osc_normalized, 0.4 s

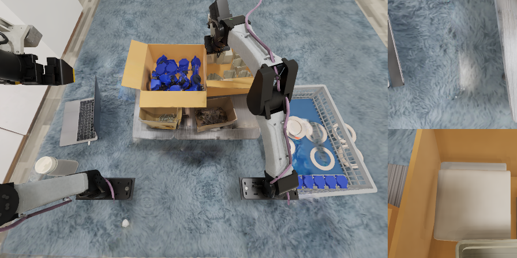R 602 -118 116, 61 11 -78, 18 -98 0, 4. L 278 352 300, 47 -2 -88, -2 -100 2, 94. Camera -7 -36 618, 38 1 -93, 0 -100 -1

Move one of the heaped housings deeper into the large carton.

[0.061, -0.032, 0.063, 0.014, -0.108, 0.032, 0.99, 0.000, 0.000, 0.000, 0.000, 0.000, 0.000, -1.00]
